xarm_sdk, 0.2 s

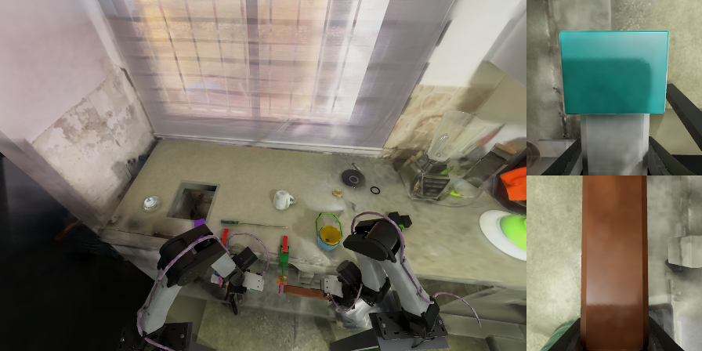R 125 -218 -139, 7 42 -91, 98 -19 -1, 30. L 184 137 -128, 3 -17 -98, -98 20 -6, 30. Camera -79 64 875, 64 -3 -77, -4 -100 0
right.set_servo_cartesian([124.6, -217.7, -138.7, -179.1, -25.1, 78.9])
right.set_gripper_position(283)
left.set_servo_cartesian([184.2, 136.9, -127.8, -176.5, -9.4, -102.1])
left.set_gripper_position(283)

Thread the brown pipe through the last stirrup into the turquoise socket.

right.set_servo_cartesian([127.0, -215.6, -137.9, -179.5, -25.5, 79.2])
right.set_gripper_position(177)
left.set_gripper_position(182)
